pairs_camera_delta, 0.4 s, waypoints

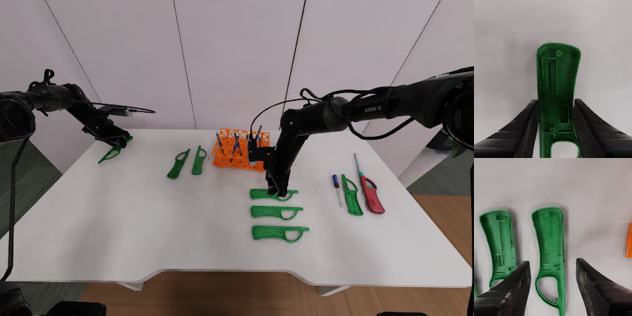R 101 80 523, -14 71 69, 3 -70 72, 44. L -450 -54 657, 4 52 85, 98 13 -12, 31. Camera 479, 1 -71 -70

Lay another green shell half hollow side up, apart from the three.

R: position x=+0 y=+0 z=+0 grip=+1 | L: position x=+122 y=+70 z=-69 rotation rx=+0.0 ry=+18.4 rz=+18.1 grip=-10
